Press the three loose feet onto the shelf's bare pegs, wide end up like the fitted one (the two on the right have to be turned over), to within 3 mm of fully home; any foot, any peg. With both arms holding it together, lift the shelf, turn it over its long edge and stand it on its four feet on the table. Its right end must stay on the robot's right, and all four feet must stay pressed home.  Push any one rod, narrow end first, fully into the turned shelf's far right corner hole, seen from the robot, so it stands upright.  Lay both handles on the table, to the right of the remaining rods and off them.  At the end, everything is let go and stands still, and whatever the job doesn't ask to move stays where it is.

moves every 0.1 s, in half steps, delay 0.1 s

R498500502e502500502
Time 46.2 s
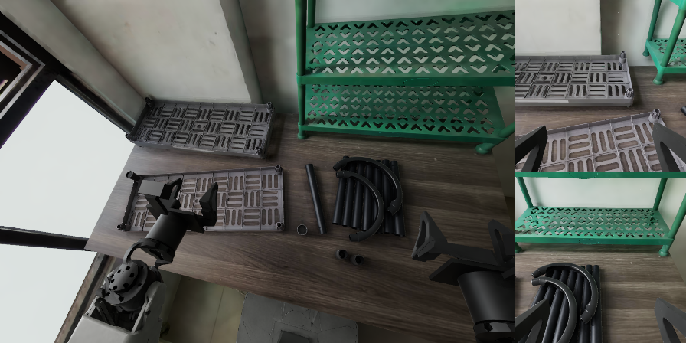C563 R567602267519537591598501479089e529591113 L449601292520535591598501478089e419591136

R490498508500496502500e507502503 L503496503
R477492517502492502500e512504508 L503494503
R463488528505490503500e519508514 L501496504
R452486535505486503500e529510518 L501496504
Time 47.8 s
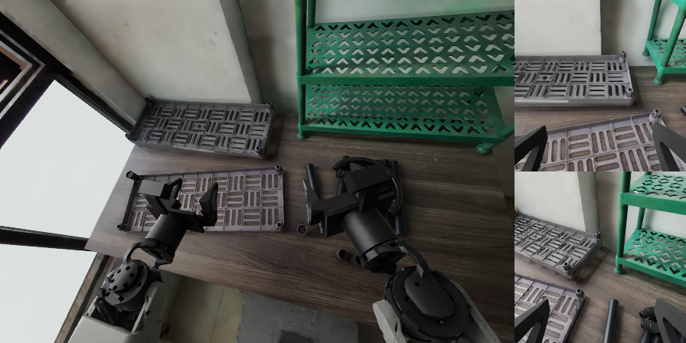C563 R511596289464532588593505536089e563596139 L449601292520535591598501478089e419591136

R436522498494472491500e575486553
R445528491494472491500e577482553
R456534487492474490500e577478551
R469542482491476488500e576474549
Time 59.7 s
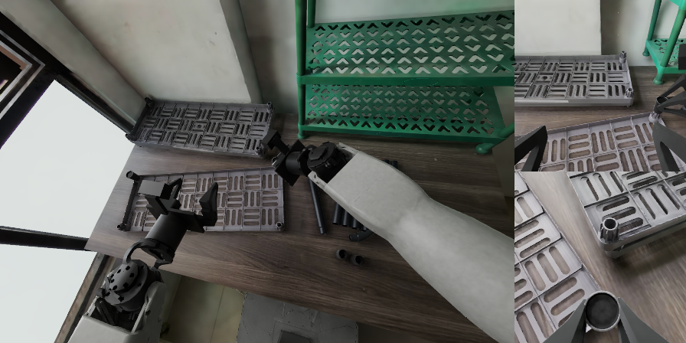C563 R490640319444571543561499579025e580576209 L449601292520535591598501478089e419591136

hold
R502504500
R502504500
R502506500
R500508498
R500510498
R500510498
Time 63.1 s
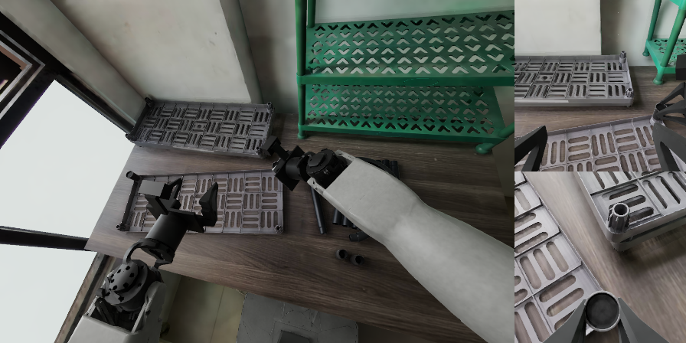C563 R489643317444571543560499580025e580577208 L449601292520535591598501478089e419591136

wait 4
R500506502
R500514502
R500518500
R502522500
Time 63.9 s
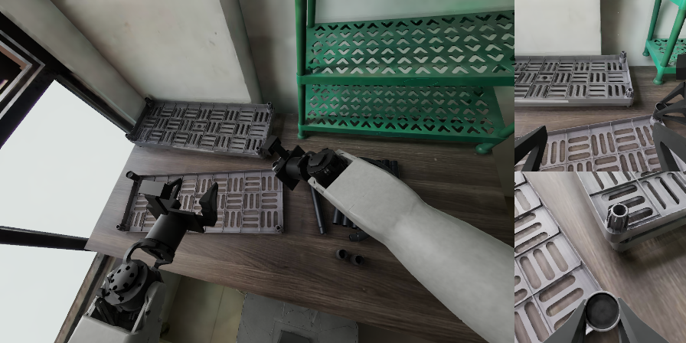C563 R489644318444570543560500580025e579577208 L449601292520535591598501478089e419591136

R500516498
R500510498
R502508498
R502508498
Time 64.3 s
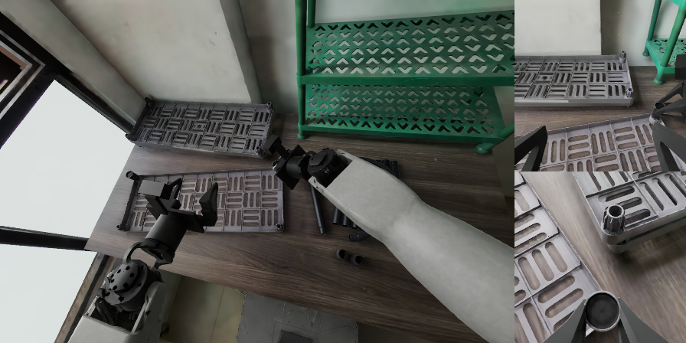C563 R489644319444570544561499580025e579577208 L449601292520535591598501478089e419591136

R502508498
R502504498
R502504498
R502502500
R502502500
R502504500
R502508498
R502506500
R502504500
R502504498
hold
R500506500
R500508500
R502506500
hold
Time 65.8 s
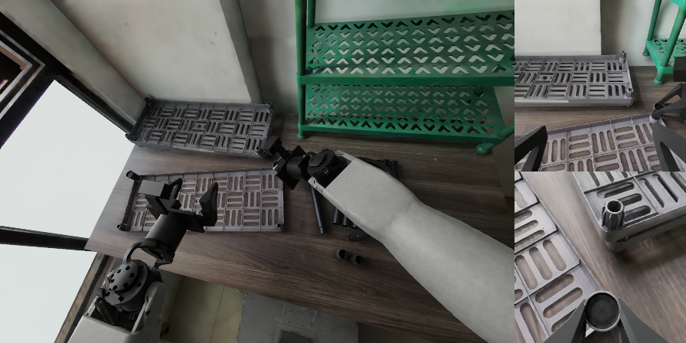C563 R489645319444570544561499580025e578577208 L449601292520535591598501478089e419591136

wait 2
R500492498
R500482498
R498474498
R496468501
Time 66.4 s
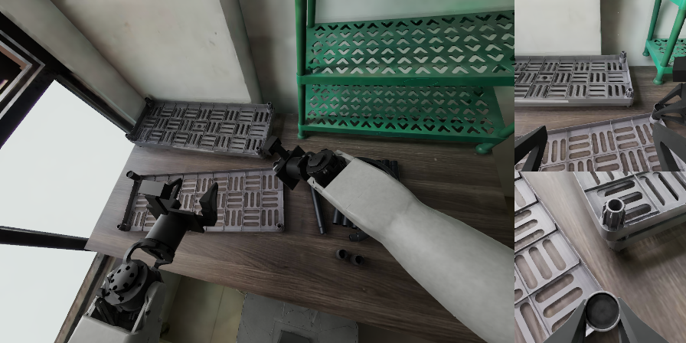C563 R490645318445572543561499579025e579577208 L449601292520535591598501478089e419591136

R497474503
R494484501
R494488501
R495488503
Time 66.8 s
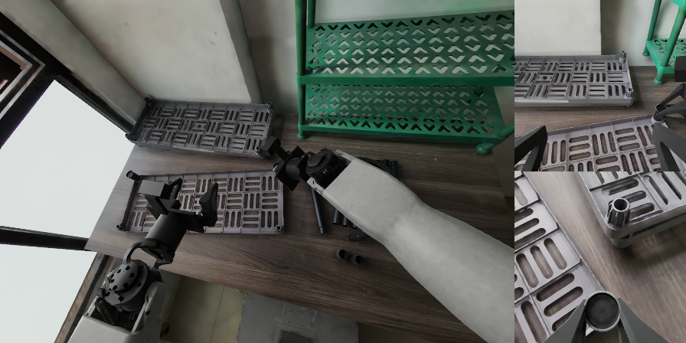C563 R490644317445572542560499580025e579577208 L449601292520535591598501478089e419591136

R495488503
R495488503
R494490501
R497492503
R498496500
hold
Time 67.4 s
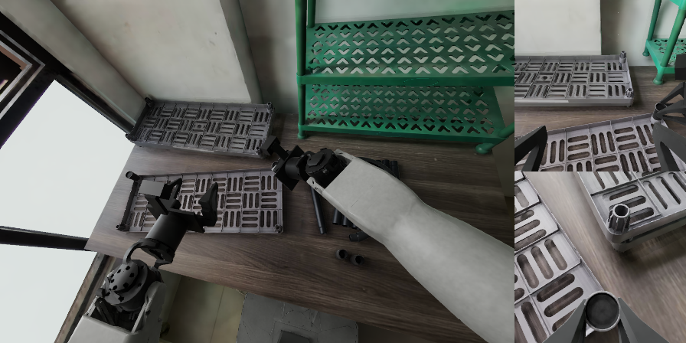C563 R489643317445572543560499580025e579577208 L449601292520535591598501478089e419591136

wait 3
R500510500500500500522
R500522500500500500522
R500518500500500500520
R504514499
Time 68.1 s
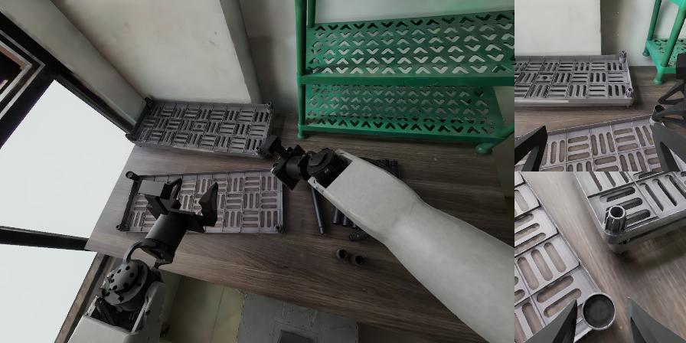C563 R491645319445571544561499579045e580577208 L449601292520535591598501478089e419591136

R500482498
R495454497
R501436496
R516434501
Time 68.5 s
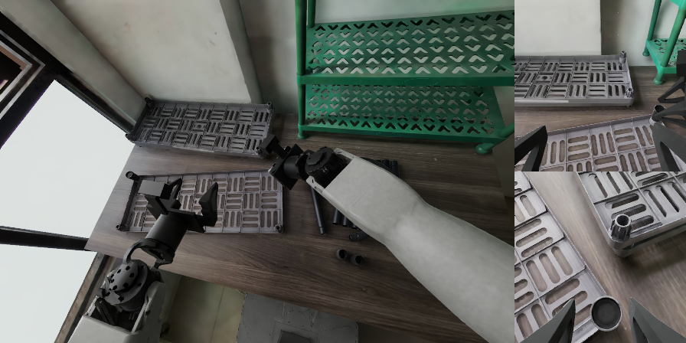C563 R487637317443570542560500580045e582576208 L449601292520535591598501478089e419591136

R551454499500504498500
R572476494500506498500
R605500483499510496500
R626512477497512497500
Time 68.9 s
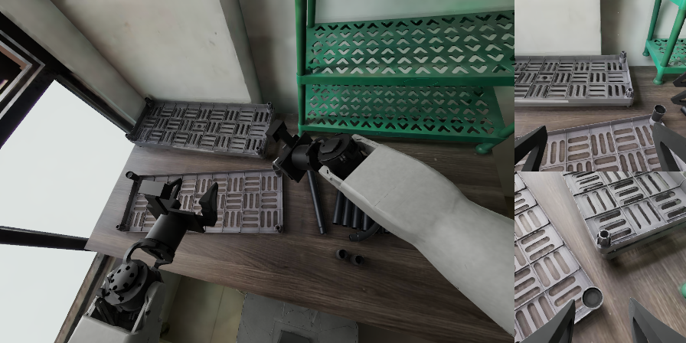C563 R498628317444569546562499578045e590573204 L449601292520535591598501478089e419591136

R639518470497512497500
R642518467497510497500
R643514471498510498500
R641510471498512498500
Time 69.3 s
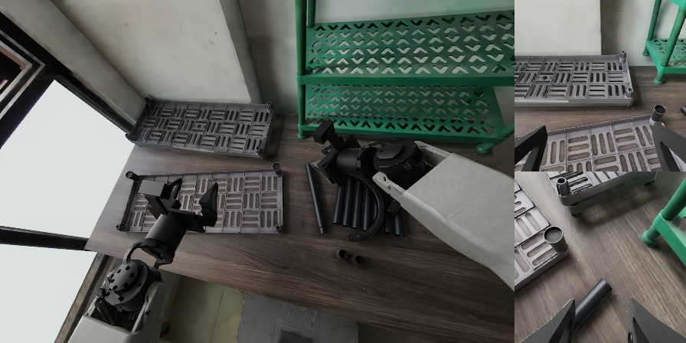C563 R525629313448570549568499573045e604568193 L449601292520535591598501478089e419591136

R639512472497512497500
R636514468498510498500
R631512470498510498500
R629512472497510497500
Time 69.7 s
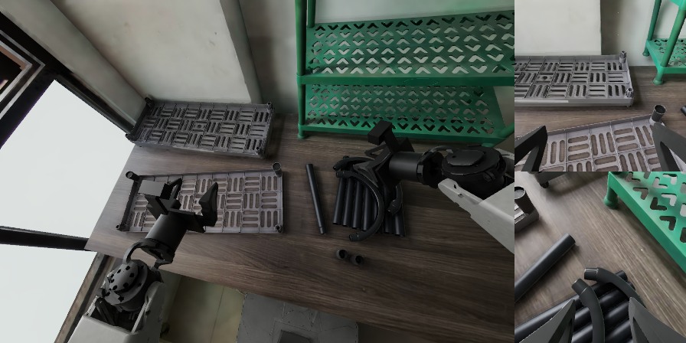C563 R550629309452570553573499568045e615562183 L449601292520535591598501478089e419591136

R605512475497508497500
R586510481498508498500
R558510485498506498500
R540510487
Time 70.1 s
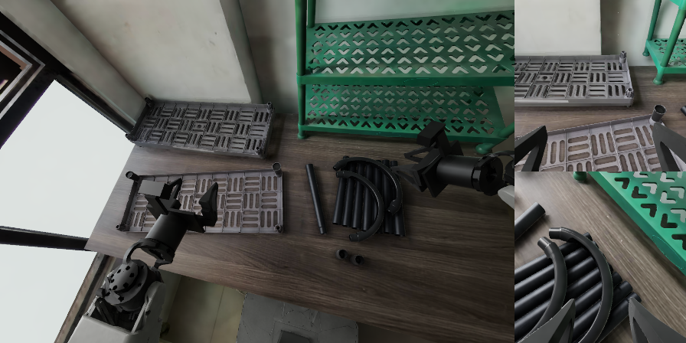C563 R569630306456571555577498564045e621557177 L449601292520535591598501478089e419591136

R516510490
R507508492
R501506496
R499506496
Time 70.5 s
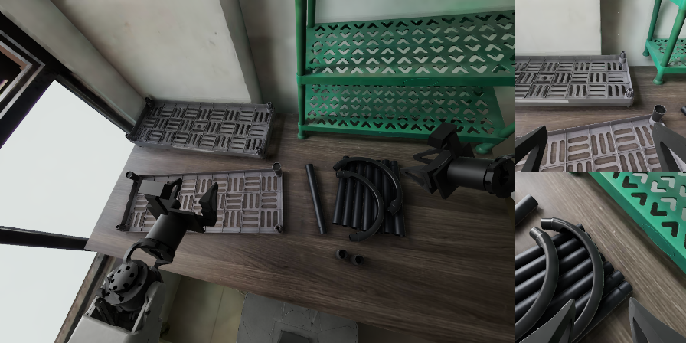C563 R570630305456571555577499564045e621557176 L449601292520535591598501478089e419591136

R499506496
R501506496
R501506496
R500504498
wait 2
R488518513
R475536524
R461546539
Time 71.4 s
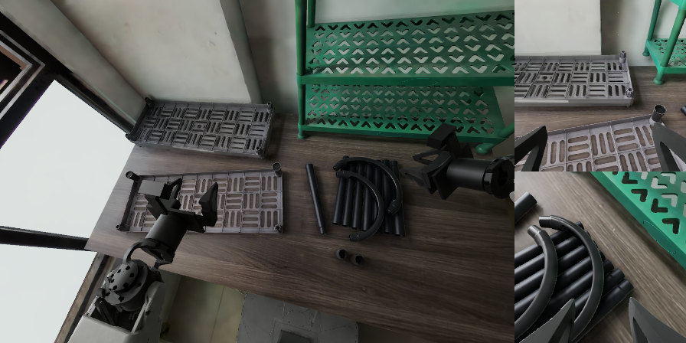C563 R570636307456572554578500563045e618560179 L449601292520535591598501478089e419591136

R448552542
R456540540
R469530535
R485524524
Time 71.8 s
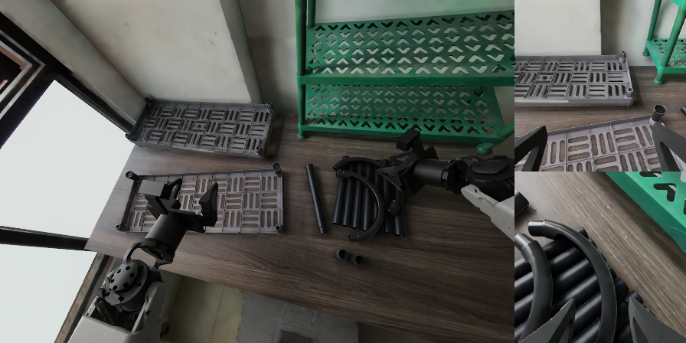C563 R560644313454571554577501564045e611565185 L449601292520535591598501478089e419591136

R496526517
R498518511
R499514506
R497510505
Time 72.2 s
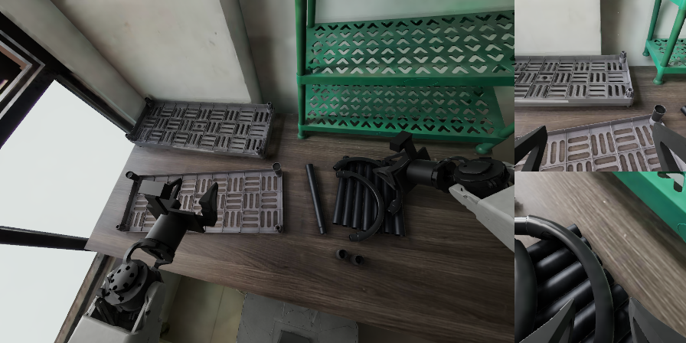C563 R562648314456571555578500563045e609567187 L449601292520535591598501478089e419591136

R497510505
R497506505
R498504502
R498498502500500500460
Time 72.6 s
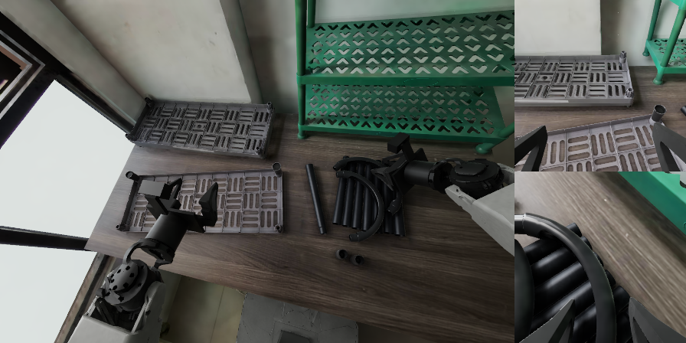C563 R561649314456571555578500563045e608567187 L449601292520535591598501478089e419591136

R498498502500500500460
R498498502502500500469
R498498502502500500477
R498500502500500500478
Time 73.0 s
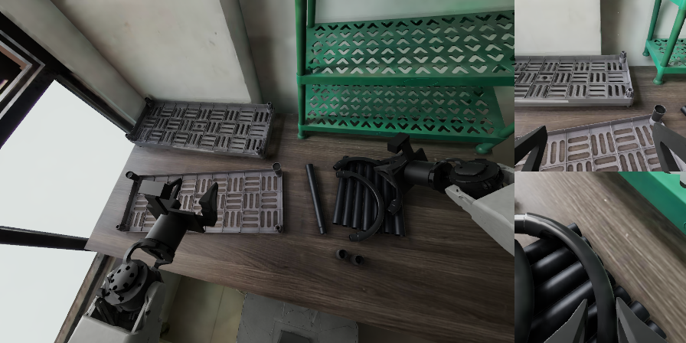C563 R561649314455571555577500563024e608568187 L449601292520535591598501478089e419591136

R498500502500500500478
hold
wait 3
R502476500
R502452500
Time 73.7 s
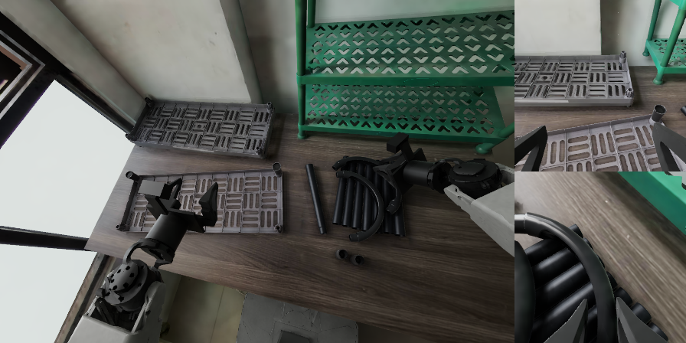C563 R560649314455571554577500563024e609567187 L449601292520535591598501478089e419591136

R512442497
R537442500502504500490
R574464500502510498490
R594488492500514500490
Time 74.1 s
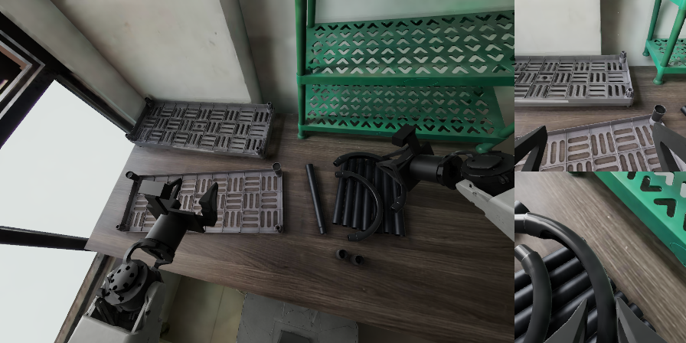C563 R564639314456570556578499563024e613564184 L449601292520535591598501478089e419591136

R617504485498518500490
R635508481498520500490
R644514475498520498490
R646514474498520498490
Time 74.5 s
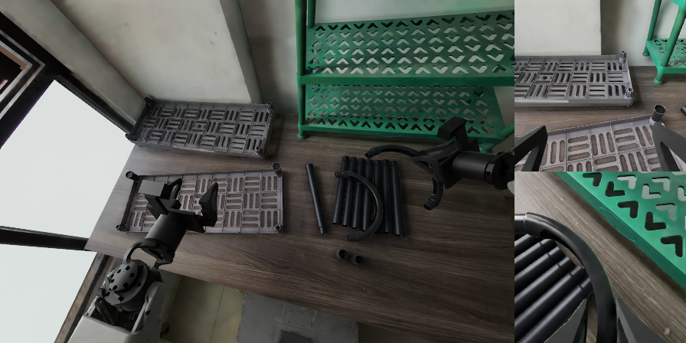C563 R591639312464571561586499551024e619559179 L449601292520535591598501478089e419591136

R634510477500520500490
R625506481500518500490
R599514483498514500490
R577520487498512500490
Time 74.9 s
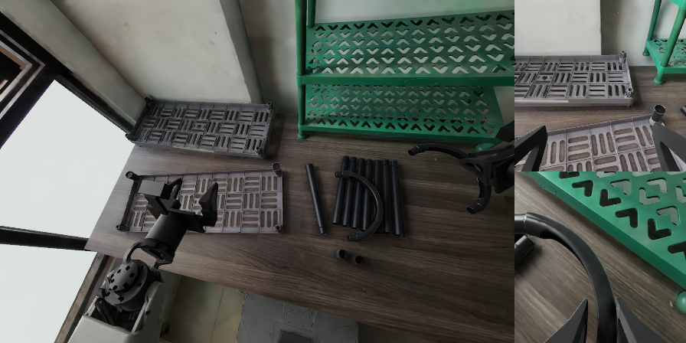C563 R612640309471571564591499542024e621557176 L449601292520535591598501478089e419591136

R547538492500508500490
R523556493
R500558498
R487552499
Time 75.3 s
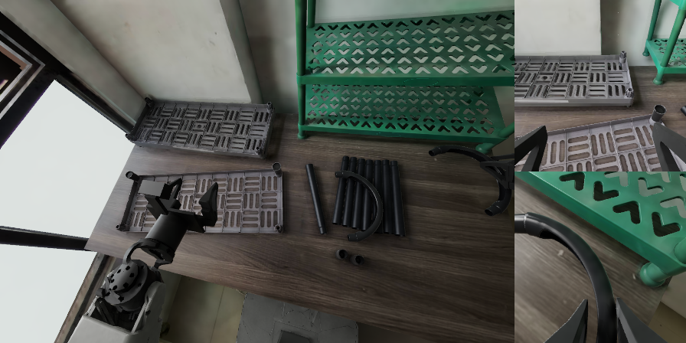C563 R621649308474571566593499538024e619559177 L449601292520535591598501478089e419591136

R490538500
R496530501
R500518500
R500508498
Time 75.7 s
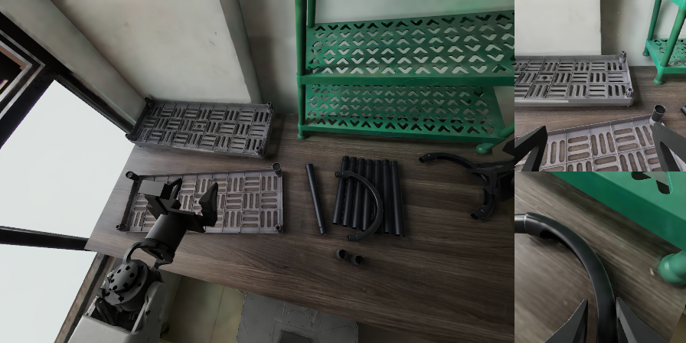C563 R620655308474571565593499538024e616562179 L449601292520535591598501478089e419591136

R500500500500500500520
R500500500500500500520
R500500500500500500518
hold
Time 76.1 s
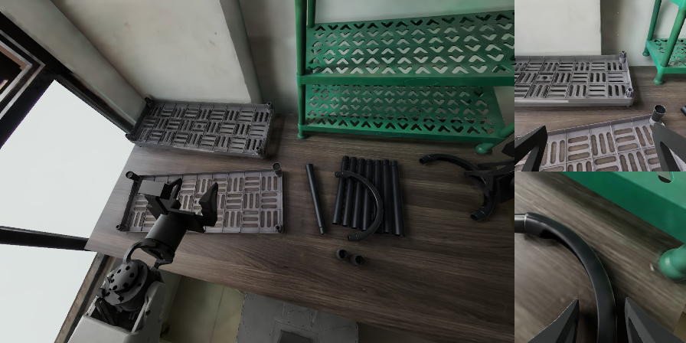C563 R620655308474571565593499538041e616562179 L449601292520535591598501478089e419591136

hold
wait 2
R500474500
R500450500
R493428497
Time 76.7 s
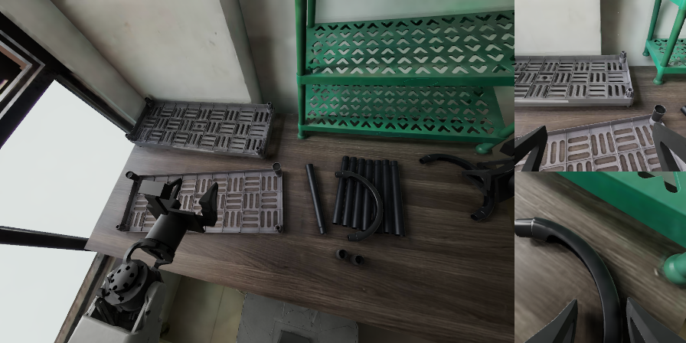C563 R616651308471571565592500540041e618560178 L449601292520535591598501478089e419591136

R505416493
R485434479500506498500
R461456470500510500500
R418482452498514502500
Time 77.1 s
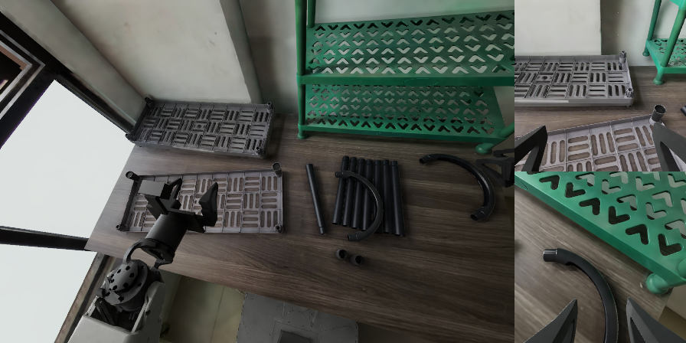C563 R614634307479569569595497532041e624555169 L449601292520535591598501478089e419591136

R386500439497516503500
R368506430495516503500
R370502430495516503500
R371498434497516503500
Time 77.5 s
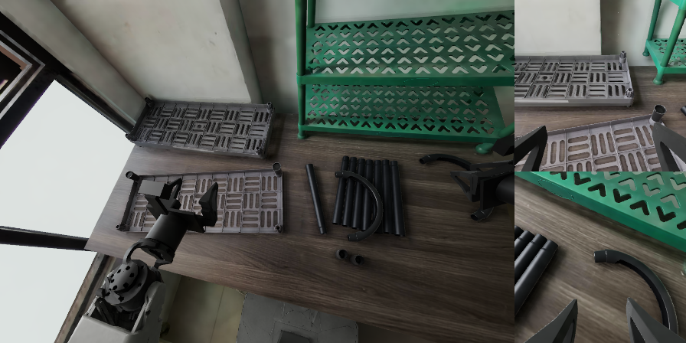C563 R590634295487571570598498520041e623557160 L449601292520535591598501478089e419591136

R375492441498518502500
R375492443498516502500
R373496442499514504500
R395498451499512504500
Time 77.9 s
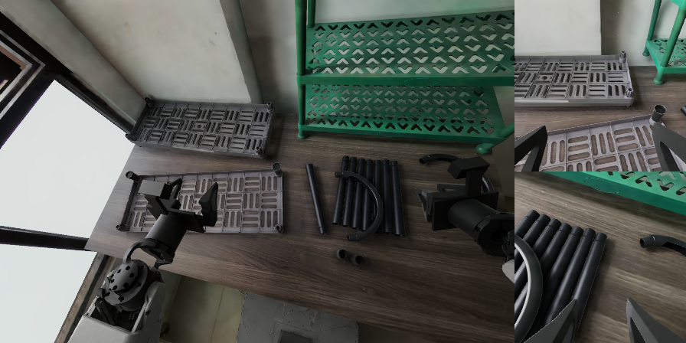C563 R571631286496570571600497509041e619562155 L449601292520535591598501478089e419591136

R413500459499510504500
R443500473498508502500
R459500482
R477502491
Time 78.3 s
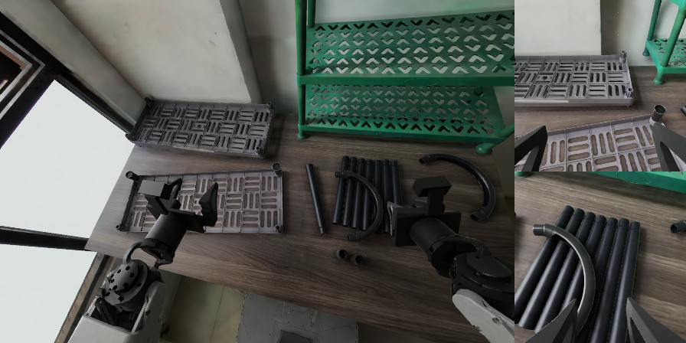C563 R557630281498570572600499503041e614568152 L449601292520535591598501478089e419591136

R493502495
R499504496
R501504496
R501504496
hold
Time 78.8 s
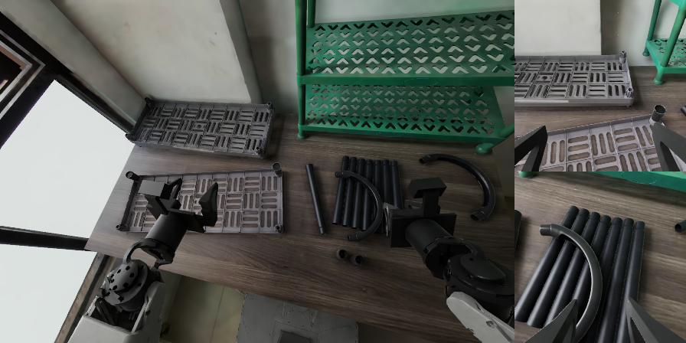C563 R557630281498570572600499503041e614569152 L449601292520535591598501478089e419591136

hold
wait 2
R495518515
R490538531
R487552544
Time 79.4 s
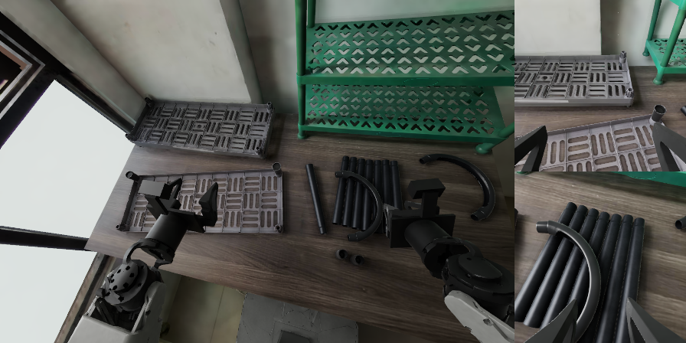C563 R557635282499571570600499502041e612570153 L449601292520535591598501478089e419591136

R481548553
R487536546
R492528537
R495522524
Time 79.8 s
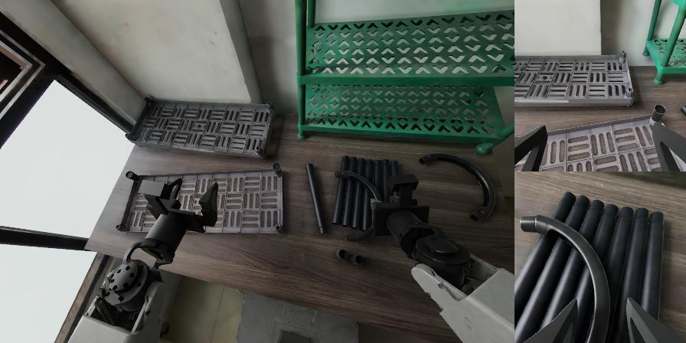C563 R554644289498571570600500502041e606576158 L449601292520535591598501478089e419591136

R498520519
R503514514
R500510508
R495508507
